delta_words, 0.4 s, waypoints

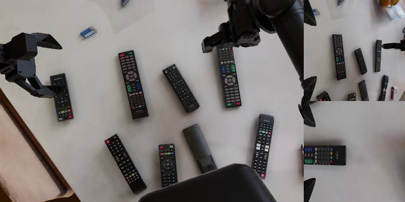R 218 1159 345, -1 100 -2, 99 1 14, 95. L -212 1012 256, 66 74 11, 16 1 -99, 95. Camera 1224, 0 99 17, 100 0 0

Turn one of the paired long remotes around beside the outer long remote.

R right 5 up 1 away 2 tipaway 0 close 1 L close 1
